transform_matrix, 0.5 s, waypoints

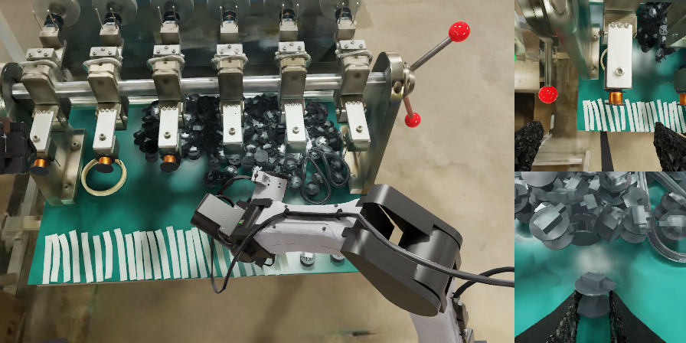R 304 -43 17, 65 -25 -71, -33 -94 2, 25. L 277 351 296, 45 -2 -89, 1 -100 2, 94. Camera -76 4 841, 49 -3 -87, -5 -100 1
right matrix: 0.679 -0.334 0.654 0.304 -0.224 -0.942 -0.249 -0.043 0.700 0.022 -0.714 0.017; gripper: 0.025
left matrix: 0.894 0.008 0.447 0.277 0.018 -1.000 -0.019 0.351 0.447 0.024 -0.894 0.296; gripper: 0.094

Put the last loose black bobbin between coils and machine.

right matrix: 0.665 -0.338 0.666 0.302 -0.233 -0.941 -0.245 -0.042 0.709 0.008 -0.705 0.029; gripper: 0.011
left matrix: 0.894 0.007 0.448 0.276 0.017 -1.000 -0.019 0.351 0.447 0.025 -0.894 0.296
